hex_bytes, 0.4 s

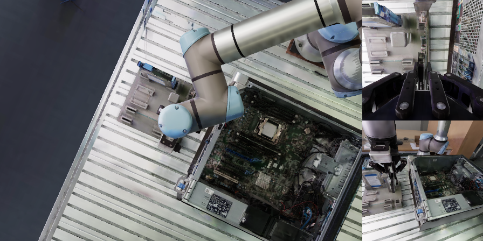R 1 1314 61, 3 100 6, 91 0 -42, 16. Camera 1494, 0 100 4, 100 0 0

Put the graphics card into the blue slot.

80C80A70C800800800FEC
